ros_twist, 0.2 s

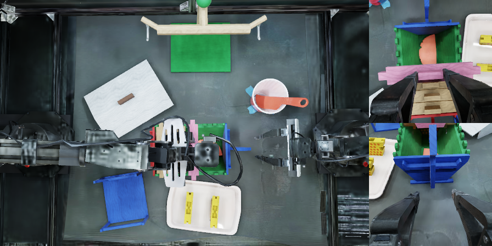R -12 -189 95, -1 90 -43, 100 1 0, 44. L -16 -2 177, 0 -46 -89, -100 -1 0, 34. Camera 5 0 900, 7 2 -100, -1 -100 -2

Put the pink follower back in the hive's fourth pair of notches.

right_twist: {linear: {x: 0.000, y: 0.000, z: 0.000}, angular: {x: 0.00, y: 0.00, z: 0.00}}
right_gripper: {position: 0.044}
left_twist: {linear: {x: -0.001, y: 0.003, z: -0.021}, angular: {x: -0.01, y: 0.00, z: 0.00}}
left_gripper: {position: 0.000}
